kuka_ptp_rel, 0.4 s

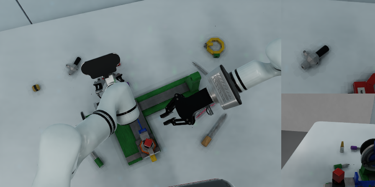R joints 33 99 -108 -40 -69 -83 62, 277 -67 147, -13 87 -48, 99 14 -2, 14. L joints -74 -122 157 33 -41 -46 -86, 466 61 29, 50 6 -86, 11 -99 -1, 40. Camera 112 49 1063, 26 -7 -96, -26 -97 0

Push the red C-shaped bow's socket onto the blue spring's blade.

R: GRIP(13.7)
L: PTP_REL {A1 -0.52, A2 -2.58, A3 -0.81, A4 -6.26, A5 -1.69, A6 3.00, A7 3.33}
L: GRIP(41.5)
